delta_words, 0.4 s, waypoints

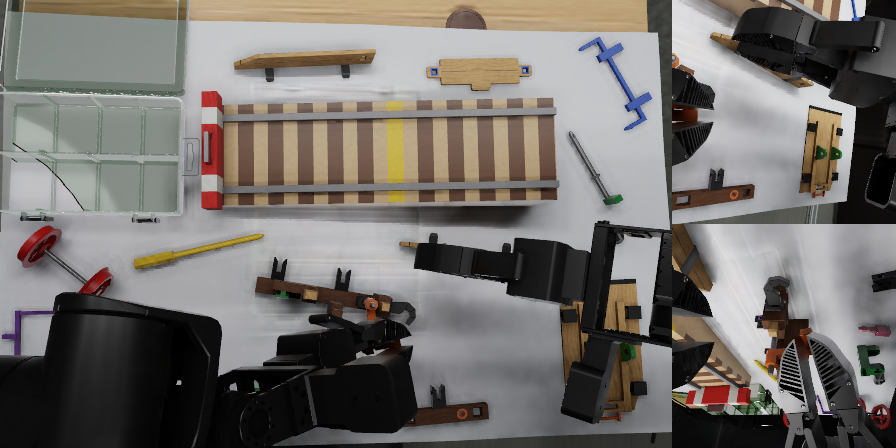R 160 614 5, -76 64 13, -63 -77 10, 21. L 120 612 -84, 71 70 13, 18 0 -98, 10. Camera 699, 9 99 7, 100 -9 0

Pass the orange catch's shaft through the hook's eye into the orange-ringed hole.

R right 0 tipaway 0 open 1 L down 3 tipaway 0 close 10
